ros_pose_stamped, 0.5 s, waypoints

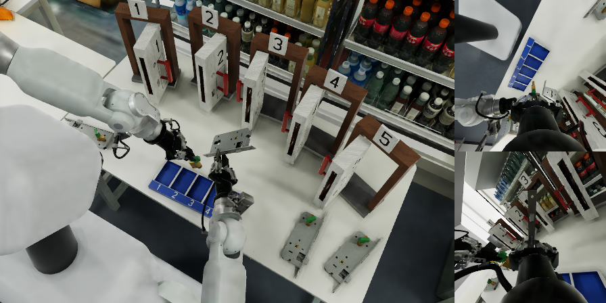R 503 -20 135, 81 56 -17, 32 -67 -67, 20. L 421 23 186, 30 -41 -87, 86 50 6, 9. Camera -13 -343 1179, 44 25 -86, 50 -87 0
right_pose: {position: {x: 0.5033, y: -0.0199, z: 0.1346}, orientation: {x: -0.764, y: 0.056, z: -0.502, w: 0.402}}
right_gripper: {position: 0.0200}
left_pose: {position: {x: 0.4206, y: 0.0231, z: 0.1858}, orientation: {x: 0.487, y: 0.834, z: -0.104, w: 0.238}}
left_gripper: {position: 0.0089}

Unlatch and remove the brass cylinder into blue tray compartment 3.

right_pose: {position: {x: 0.5399, y: -0.0433, z: 0.1668}, orientation: {x: -0.793, y: 0.001, z: -0.560, w: 0.241}}
right_gripper: {position: 0.0000}
left_pose: {position: {x: 0.4121, y: 0.0052, z: 0.1144}, orientation: {x: 0.430, y: 0.886, z: -0.072, w: 0.158}}
left_gripper: {position: 0.0000}
